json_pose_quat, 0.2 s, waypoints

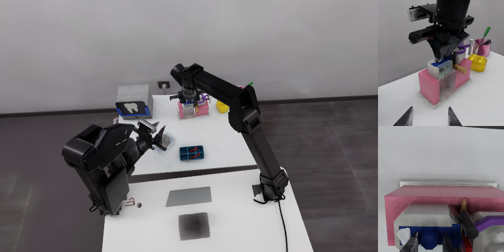R 440 -27 115, 24 2 -97, 10 -99 1, 22. L 293 106 167, 77 -62 -15, -63 -77 -1, 28. Camera -115 12 931, 46 -3 -89, -10 -100 -2
{"right": {"position": [0.440, -0.027, 0.115], "rotation": [0.003, -0.992, -0.052, -0.119], "gripper": 0.022}, "left": {"position": [0.293, 0.106, 0.167], "rotation": [0.217, 0.713, -0.256, 0.615], "gripper": 0.028}}

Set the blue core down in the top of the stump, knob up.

{"right": {"position": [0.436, -0.027, 0.124], "rotation": [0.004, -0.991, -0.054, -0.119]}, "left": {"gripper": 0.029}}
